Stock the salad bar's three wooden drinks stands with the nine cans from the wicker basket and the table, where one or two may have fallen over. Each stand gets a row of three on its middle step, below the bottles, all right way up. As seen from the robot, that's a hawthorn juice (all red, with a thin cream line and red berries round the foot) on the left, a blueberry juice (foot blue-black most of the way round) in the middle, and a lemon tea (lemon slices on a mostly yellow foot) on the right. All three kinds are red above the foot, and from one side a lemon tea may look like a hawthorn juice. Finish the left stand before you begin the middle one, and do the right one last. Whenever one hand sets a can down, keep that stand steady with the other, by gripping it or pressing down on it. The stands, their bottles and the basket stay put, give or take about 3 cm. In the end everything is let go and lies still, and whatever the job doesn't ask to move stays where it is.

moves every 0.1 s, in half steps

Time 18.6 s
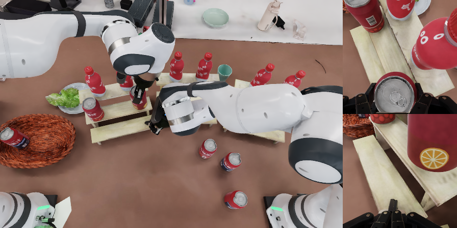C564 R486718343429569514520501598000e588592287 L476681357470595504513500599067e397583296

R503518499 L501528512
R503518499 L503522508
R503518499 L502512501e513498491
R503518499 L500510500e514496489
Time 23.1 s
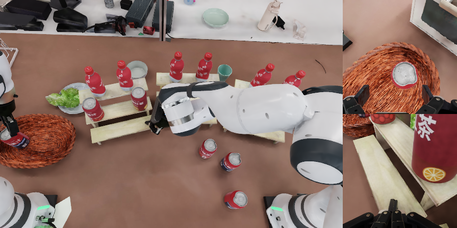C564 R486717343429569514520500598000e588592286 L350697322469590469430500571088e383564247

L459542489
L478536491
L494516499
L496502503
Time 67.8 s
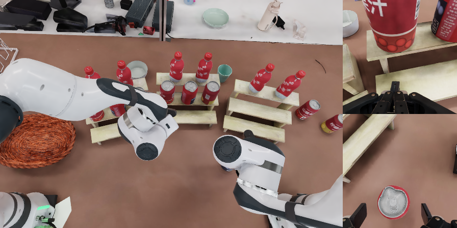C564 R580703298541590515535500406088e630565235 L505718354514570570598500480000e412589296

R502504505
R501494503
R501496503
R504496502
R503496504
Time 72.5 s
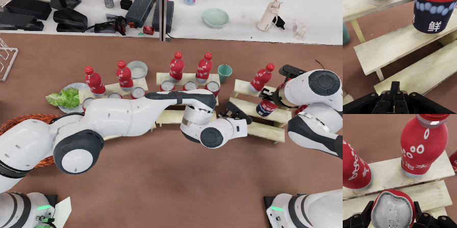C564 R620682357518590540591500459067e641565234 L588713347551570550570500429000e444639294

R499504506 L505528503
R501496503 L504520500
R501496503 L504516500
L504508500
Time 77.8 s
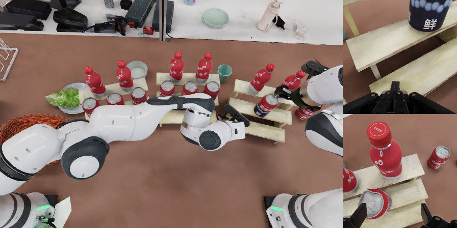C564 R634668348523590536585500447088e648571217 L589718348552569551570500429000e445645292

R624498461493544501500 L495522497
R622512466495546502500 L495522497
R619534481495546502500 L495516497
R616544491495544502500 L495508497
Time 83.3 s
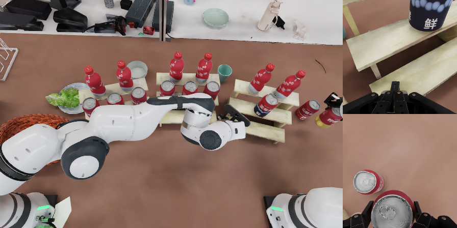C564 R690688347525596514570492429067e645565243 L589718348551569551570500429000e445645291

R384440469498424508490 L496520498
R377446482502424510490 L495522497
R376454490505422509490 L495522497
R372466510507424508490 L496522496
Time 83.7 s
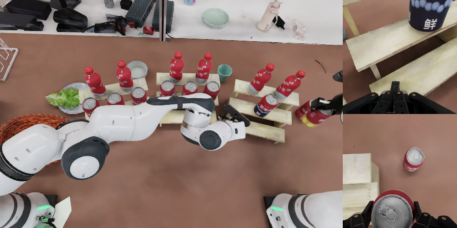C564 R664678344508596525598497480067e650570220 L589718348552569551570500429000e445645291

R374474520510428507490 L495522497
R396492529508450506490 L495522497
R419506533504472504490 L495522497
R458528531502486501490 L493522496
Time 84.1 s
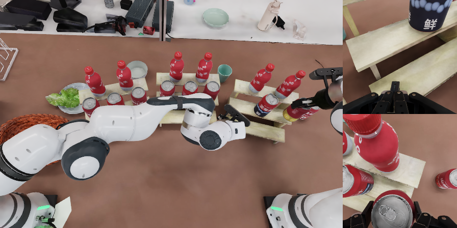C564 R646676349496595530599500512067e658572220 L589718348552569551570500429000e445645291

R479538525502494501490 L493522496
R497536514 L493522496
R497528505 L493522496
R496518503 L493522496
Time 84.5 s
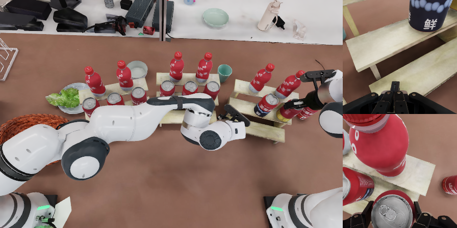C564 R643684352495595530599500515067e656568229 L589718348552569551570500429000e445645291

R500514504 L493522496
R500506504 L493522496
L493522496
L493522496
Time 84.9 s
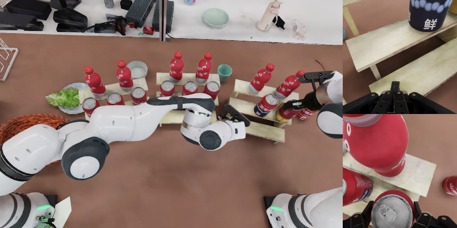C564 R643686352495595531599500515067e656568231 L589718348552569551570500429000e445645291

L493522496
L493522496
L493522496
L493522496
L493522496
L493522496
L493522496
L493522496
L493522496
L493522496
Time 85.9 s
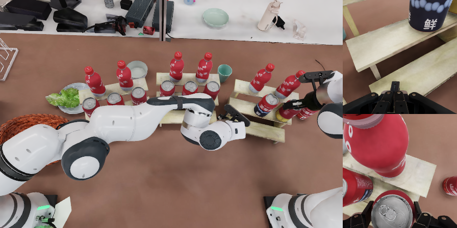C564 R643686352495595531599500515067e656568231 L589718348552569551570500429000e445645291

R498500499500500500521 L493522496
R498498499500500500521 L493522496
R501482494500500500521 L493522496
R504468488500500500516 L493522496
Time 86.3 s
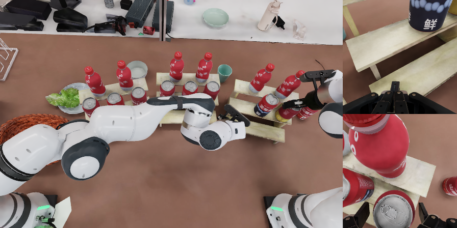C564 R643683352495595531599500515084e657569228 L589718348552569551570500429000e445645291

R514450485499506502507 L493522496
R524442483496510503500 L493522496
R553458493493526510500 L493522496
R577478502490540515500 L493522496
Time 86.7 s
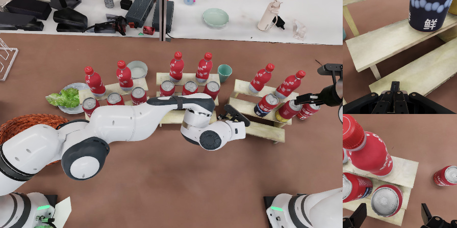C564 R648673350494595530600505504088e659573219 L589718348552569551570500429000e445645291

R610504521489552513500 L493522496
R620512533488560510500 L493522496
R615534548490560502500 L493522496
R603554558493558496500 L493522496
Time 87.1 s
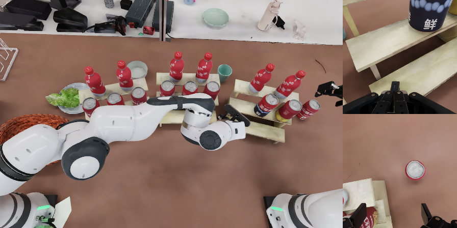C564 R676677357501597524589510456088e653567235 L589718348552569551570500429000e445645291

R580582560498554486500 L493516496
R569594554502552479500 L493510496
R543594535504536482500 L493502496
R530588521504520487500 L493496496
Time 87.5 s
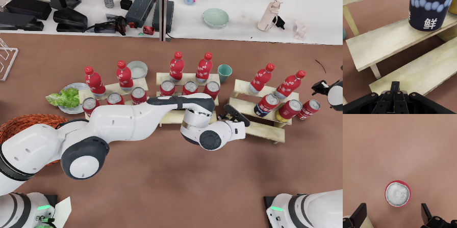C564 R688695367520596522571501430088e647565263 L589718348551569551570500429000e445644292

R518566513503508495500 L495498497
R510552507
R503524504
R502508501
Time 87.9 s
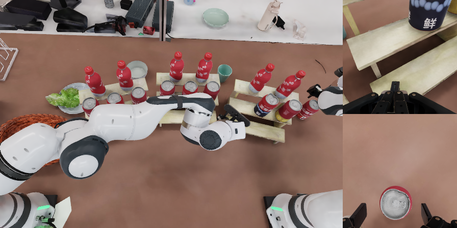C564 R690703368522595522570500429088e645567273 L588718347551570551570500429000e445643292

hold
R499504497
R499504497
R500504496
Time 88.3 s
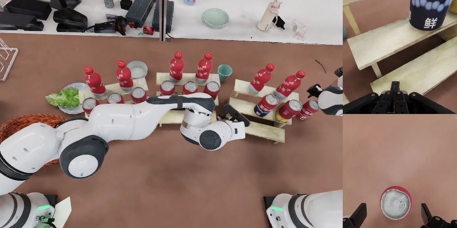C564 R690703368522595522570500429088e645567273 L588718347551570551570500429000e445643292

R499504497
hold
hold
hold
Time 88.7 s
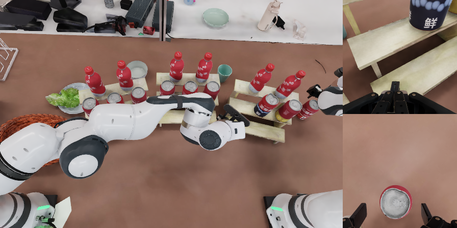C564 R690703368522595522570500429088e645567273 L588718347551570551570500429000e445643292

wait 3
R502510501
R503522504
R506534505
R505538507
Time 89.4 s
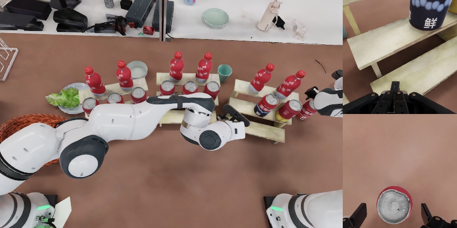C564 R691709368522595522570500429088e644569278 L588718347551570551570500429000e445643292

R507534508
R505530507
R504520506
R502514505
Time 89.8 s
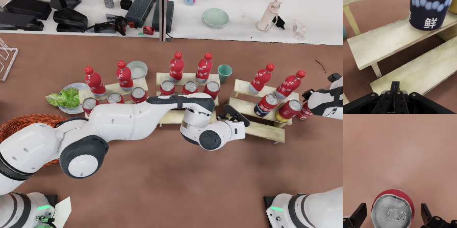C564 R691715369522595522570500429088e644571285 L588718347551570551570500429000e445643292

R501504503
hold
hold
hold
hold
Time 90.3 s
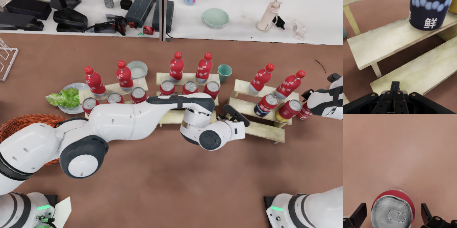C564 R692715369522595522570500429088e644572285 L588718347551569551570500429000e445643292

R499500502500500500460
R500500500500500500460
R500500500500500500460
R500500500500500500460
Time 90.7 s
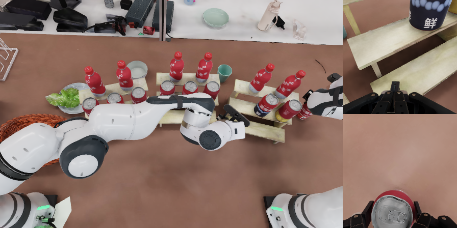C564 R692715369522595522570500429066e644572285 L588718347551570551570500429000e445643292

R500498500500500500460
R500498500500500500460
R500480500500500500460
R500462500
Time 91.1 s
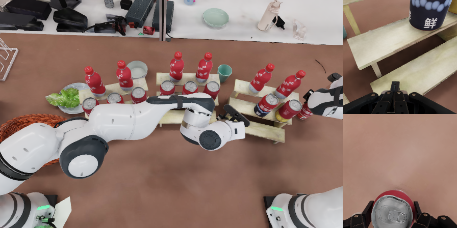C564 R692713369522595522570500429066e644571283 L588718347551570551570500429000e445643292

R498428499
R496412496
R485392486
R477380480
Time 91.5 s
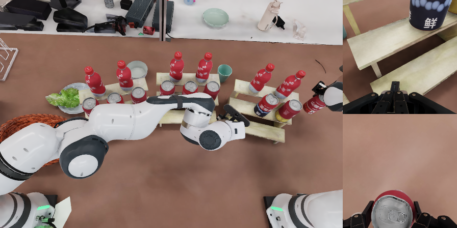C564 R690694368522595522570501429066e646566264 L588718347551570551570500429000e445643292

R462378468499500497490
R452384461
R440396455500500496490
R436398453
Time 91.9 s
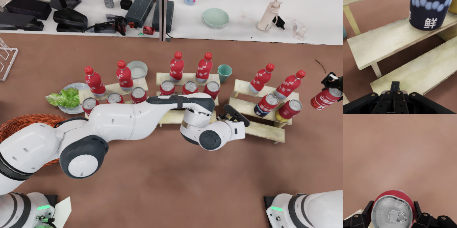C564 R679670360523595522571499429066e649566237 L588718347551570551570500429000e445643292

R427402453500498496490
R422406455 L500502500
R408414461500498500490 L500506500
R402420467500496500490 L502506501
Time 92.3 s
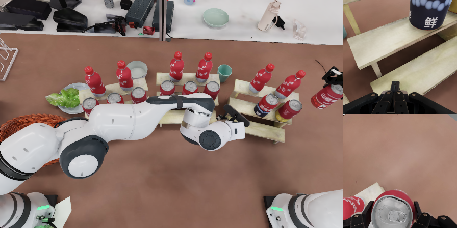C564 R662651351525594523572498431066e649571218 L588718347551569551570500429000e445643292

R393430478500496500490 L502506501
R385442483500496500490 L502508501
R377458495499494502490 L501510498
R374466502 L501512498
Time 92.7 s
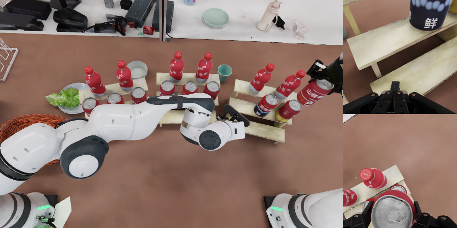C564 R640640348524594524575498433066e650572215 L588718348551569551570500429000e445644292

R371484512499494502490 L500514500
R370498518499494502490 L498516499
R381522519499494502490 L498518499
R388536523499494502490 L499520497
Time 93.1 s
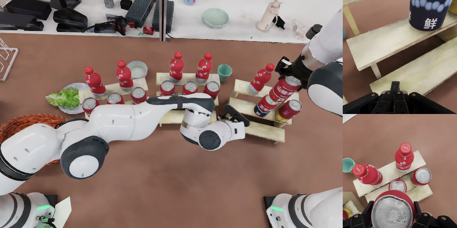C564 R611642351522594525578498437066e646568226 L589718348552569551570500429000e445644292

R408562524500494504490 L497522496
R424576527500494504490 L496524498
R454598535501494503490 L495524497
R465612543501494503490 L495524497
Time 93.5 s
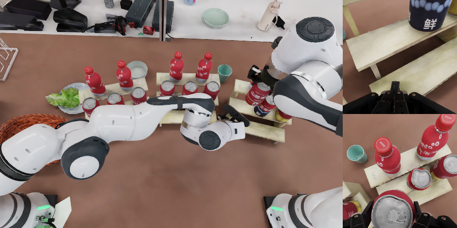C564 R597660357519595525581499441066e640564238 L589718348552569551570500429000e445645292

R486612542 L495524497
R497602537 L495524497
R502572523 L495524497
R497556514 L495524497
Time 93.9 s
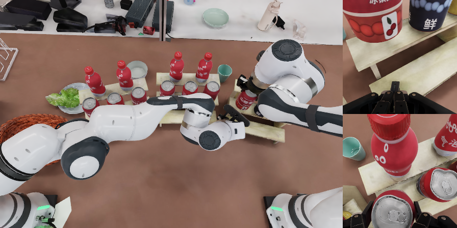C564 R596679362518595525581500442066e635564251 L589718348552569551570500429000e445645292

R499536506 L495524497
R500528504 L495524497
R500520504 L495524497
R498516504 L495524497
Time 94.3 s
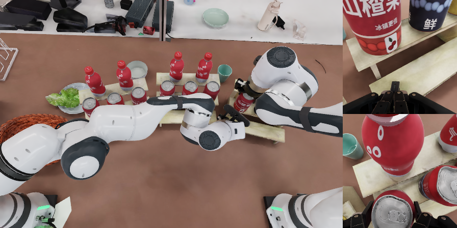C564 R596686363518595525581500442066e633564256 L589718348552569551570500429000e445645292

R498508504 L495524497
R497504501 L495524497
L495524497
L495524497
L495524497
L495524497
L495524497
L495524497
L495524497
L495524497
L495524497
L495524497
L495524497
R500502500500500500522 L495524497
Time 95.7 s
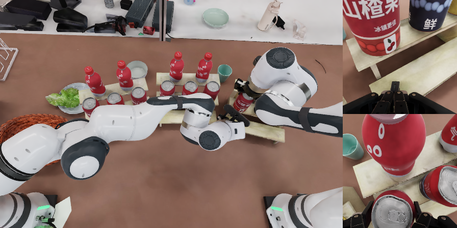C564 R596686363518595526581500442066e633564256 L589718348552569551570500429000e445645292

R500502500500500500522 L495524497
R497488496500500500522 L495524497
R496474494500500500516 L495524497
R496446480499502493507 L495524497
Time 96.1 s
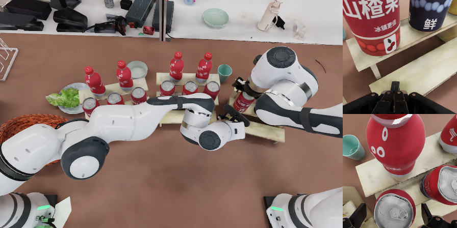C564 R596683363519595526581500442088e634564254 L589718348552569551570500429000e445645292

R495434469499502484500 L495524497
R491430464500500496500 L495524497
R491436464499498511500 L495524497
R501454471498498513500 L496508496
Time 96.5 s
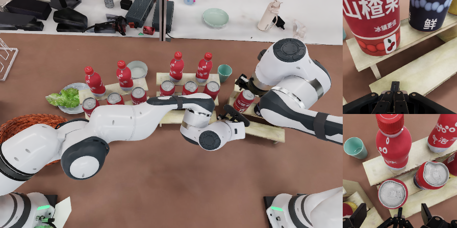C564 R594670357519595526581500442088e637564244 L589718348552569551570500429000e445643292

R498466477 L494492495
R493486488 L482476491
R498494495 L474458489
R503496499 L475458492
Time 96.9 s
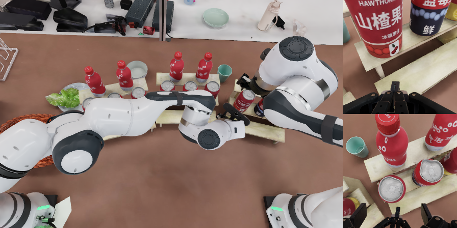C564 R593668355518595526581500442088e639564240 L586712346551569551570500429000e443636294

R501496498 L482470491
R501496498 L492490494
L496498498
hold
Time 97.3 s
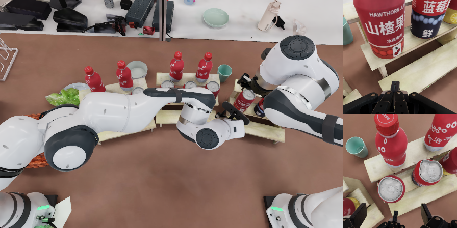C564 R594667354518595526581500442088e639564240 L584709345551569550570500429000e441630295

hold
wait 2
R510492489 L492498485500500500540
R520484481 L484496470500500500540
R538472463 L467488446500500500540
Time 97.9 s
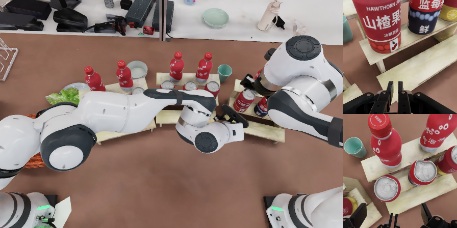C564 R596666353518595526581500442088e641565237 L583709342551570550570500429011e441627295

R548466452 L455484433501500498540
R552464450 L439482412503500499540
R550464453 L432482399504500497540
R537474467 L424478396499500502540
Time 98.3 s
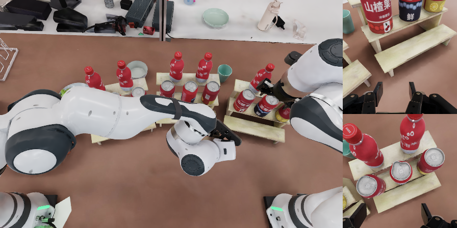C564 R607657342518595526581500442088e649570221 L571705322552568551570500428052e434607290

R526482475 L420476400497500505540
R510494489 L422476406490498511531
L424478405486498515522
L438480418488500512512
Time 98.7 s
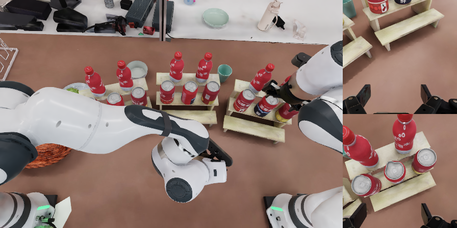C564 R609656340518595526582500442088e651572217 L556700301547575546570500429086e427592283

L446486433492500507500
L461492452
L473494464
L487494485
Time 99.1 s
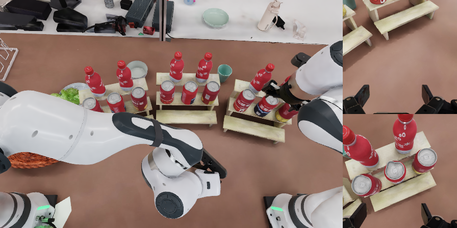C564 R609656340518595526582500442088e651572217 L550698292546577544570499428088e422586279

L494500495
hold
hold
hold
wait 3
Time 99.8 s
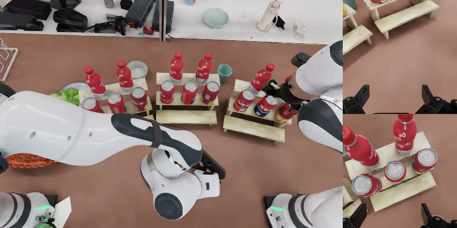C564 R609656340518595526582500442088e651571217 L549698291546577544570499429088e422585278

hold
hold
hold
hold
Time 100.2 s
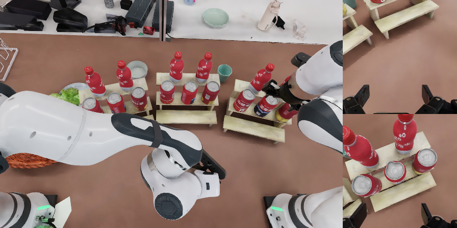C564 R609656340518595526582500442088e651571217 L549698291545577544570500429088e422585278

hold
hold
hold
hold
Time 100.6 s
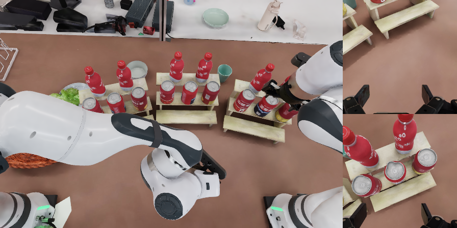C564 R609656340518595526582500442088e651571217 L549698291545577544570500429088e422585278

done
